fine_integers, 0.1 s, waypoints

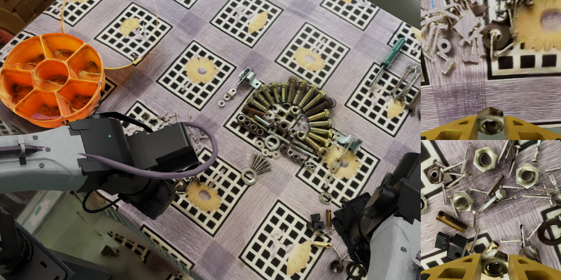R 378 -216 64, 8 1 -100, -43 -90 -4, 17. L 229 91 61, 10 -7 -99, 1 -100 7, 16. Camera 154 -91 749, 29 23 -93, 61 -79 0
37825,-21590,6401,-30357,6976,-1198,1650,22920,9052,6072,30680,138,1535,1650

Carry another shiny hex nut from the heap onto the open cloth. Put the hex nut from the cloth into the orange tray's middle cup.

37862,-21582,6452,-30396,6985,-1278,1088,23034,8849,6464,30605,123,1627,1134
